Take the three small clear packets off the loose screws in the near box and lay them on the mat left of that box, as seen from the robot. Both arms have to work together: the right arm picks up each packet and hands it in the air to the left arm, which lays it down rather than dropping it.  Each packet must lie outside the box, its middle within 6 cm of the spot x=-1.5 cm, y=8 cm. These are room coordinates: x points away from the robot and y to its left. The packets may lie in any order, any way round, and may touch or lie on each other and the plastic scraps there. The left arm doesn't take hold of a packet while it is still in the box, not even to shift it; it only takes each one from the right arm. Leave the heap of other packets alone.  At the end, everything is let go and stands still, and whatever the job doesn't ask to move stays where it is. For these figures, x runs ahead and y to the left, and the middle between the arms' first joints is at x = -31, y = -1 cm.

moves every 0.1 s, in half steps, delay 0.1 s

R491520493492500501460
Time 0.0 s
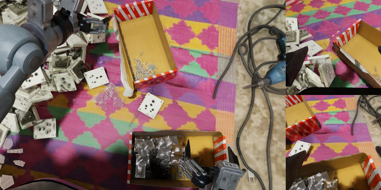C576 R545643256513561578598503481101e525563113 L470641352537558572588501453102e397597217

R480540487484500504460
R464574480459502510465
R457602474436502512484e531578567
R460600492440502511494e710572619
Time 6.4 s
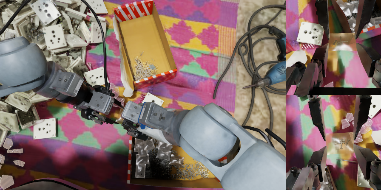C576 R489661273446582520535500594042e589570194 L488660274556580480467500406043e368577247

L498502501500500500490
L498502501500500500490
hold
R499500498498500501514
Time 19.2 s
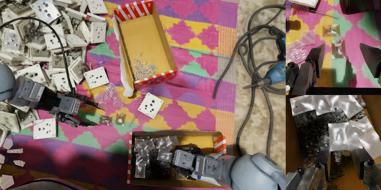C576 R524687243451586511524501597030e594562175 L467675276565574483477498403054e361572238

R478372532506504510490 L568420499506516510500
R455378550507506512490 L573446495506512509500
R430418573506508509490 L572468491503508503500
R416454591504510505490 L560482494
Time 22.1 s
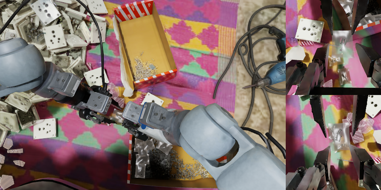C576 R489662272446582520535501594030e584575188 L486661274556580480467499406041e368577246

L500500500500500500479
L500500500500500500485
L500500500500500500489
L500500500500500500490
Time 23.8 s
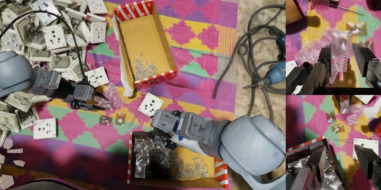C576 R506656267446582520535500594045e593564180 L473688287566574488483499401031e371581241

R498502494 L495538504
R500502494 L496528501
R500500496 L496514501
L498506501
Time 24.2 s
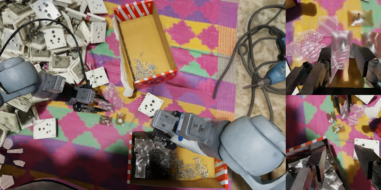C576 R506656266446582520535501594045e593564179 L473694288565575489484499401031e374584241

hold
hold
hold
L500500500500500500516
L500498500500500500516
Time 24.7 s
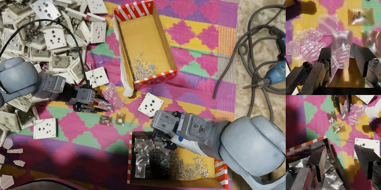C576 R506656266446582520535501594045e593564179 L473694288565575489484499401033e374583241

L494478502500500500513
L486456503
L477430507
L473416508
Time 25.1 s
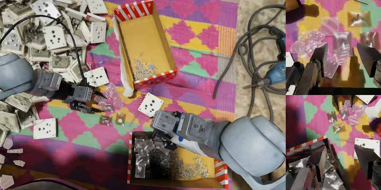C576 R506656266446582520535501594045e593564179 L470687289565575489484499401045e370580241

L481430507
L491452504
L498478494
L497492499
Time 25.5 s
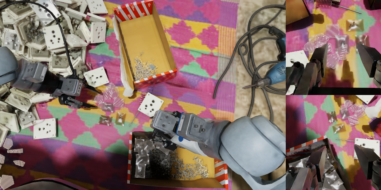C576 R506656266446582520535501594045e593564179 L467677290565575489484500401045e364575241

hold
hold
hold
hold
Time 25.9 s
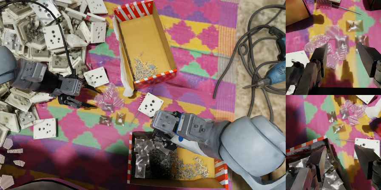C576 R506656266446582520535501594045e593564179 L467677290565575489484500401045e364575241

hold
hold
hold
hold
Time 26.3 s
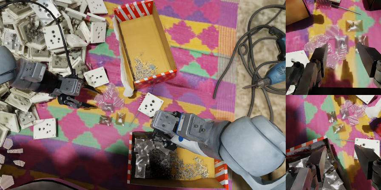C576 R506656266446582520535501594045e593564179 L467677290565575489484499401045e364574241

hold
hold
hold
hold
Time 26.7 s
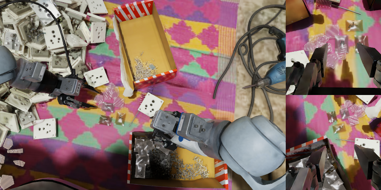C576 R506656266446582520535501594045e593564179 L467677290565575489484499401045e364574241

done
